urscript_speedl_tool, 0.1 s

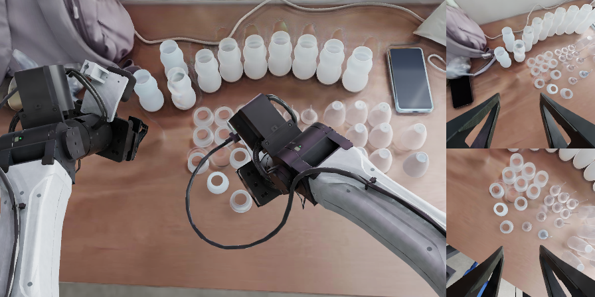R 6 705 272, -19 94 30, 84 0 54, 56. L -226 637 346, 22 79 57, 93 1 -38, 63. Camera 839, -9 91 42, 100 10 0

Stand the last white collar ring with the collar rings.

speedl(in_tool([-0.010, 0.186, -0.171, -0.25, 0.25, 0.61]), a=5) # right
rq_move(108) # right
speedl(in_tool([0.000, 0.000, 0.000, 0.00, 0.00, 0.00]), a=5) # left
rq_move(90) # left
